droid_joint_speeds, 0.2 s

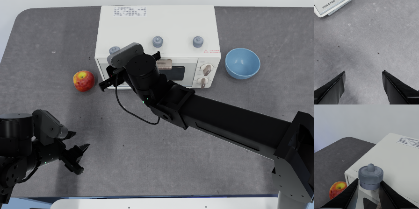R joints 52 112 84 12 18 5, 416 123 232, 80 52 -29, 54 -84 -2, 26. L joints -5 45 43 -53 22 31, 206 222 168, 48 -42 -77, -66 -75 0, 48. Camera 5 23 779, 44 0 -90, -2 -100 -1

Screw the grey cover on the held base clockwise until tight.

[-0.10, 0.53, 1.07, -0.83, 0.26, 0.17, 1.00, -0.01, 0.00, -0.01, 0.00, 0.01, -0.02, 0.47]
